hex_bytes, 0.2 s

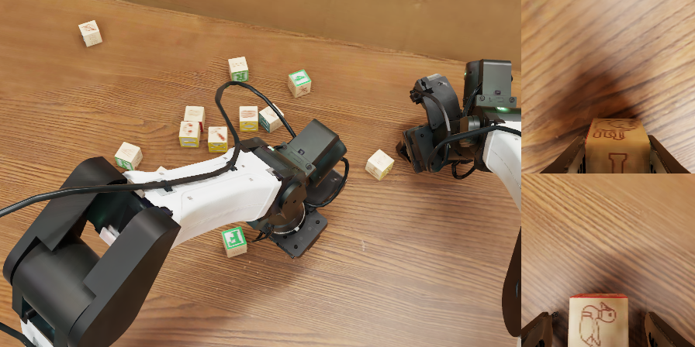R 255 802 521, -25 84 49, 91 2 42, 59. L 49 797 362, 17 97 18, 73 -1 -68, 30. Camera 819, 0 87 50, 100 0 0

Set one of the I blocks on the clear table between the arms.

7FB8008048037FA80367E7E57F67F58157F87E6D0C
